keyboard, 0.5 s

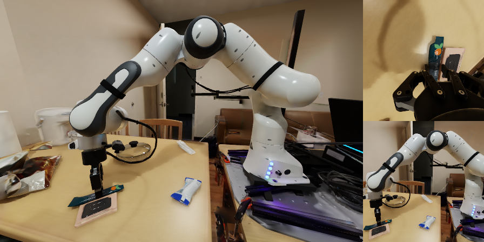R -308 370 380, 12 97 -22, 51 -25 -82, 45. Camera 388, 0 23 97, 100 -1 0

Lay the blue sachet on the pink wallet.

> d51 r47 w3 i11 q4 j6 z35
